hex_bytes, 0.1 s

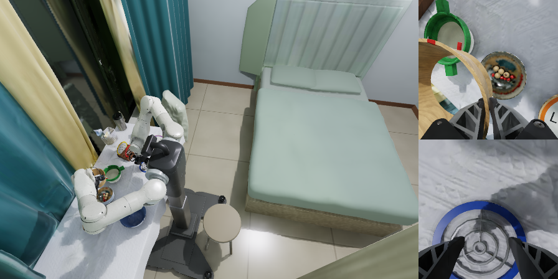R -517 1498 953, -2 100 -8, -96 1 27, 53. L -731 1303 666, -15 95 27, 45 31 -84, 3. Camera 1519, 0 78 63, 100 0 0

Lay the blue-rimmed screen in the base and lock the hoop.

7F17F08067FD8078025CB800800800800800800FFF
